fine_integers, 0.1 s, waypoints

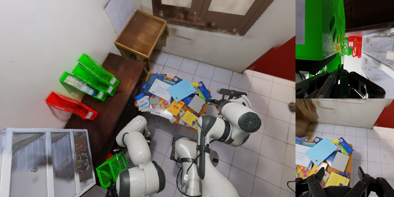R 348 -278 399, 49 -1 -87, 0 -100 2, 89. L -350 251 335, 77 64 -1, -64 77 0, 3. Camera 67 1 1128, 24 22 -95, 29 -95 -15
34821,-27837,39879,30240,94,7861,8920,-35018,25142,33531,-5491,15125,5452,343

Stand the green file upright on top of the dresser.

34819,-27838,39880,30240,94,7861,8920,-32667,28554,38593,-5821,14784,5334,13
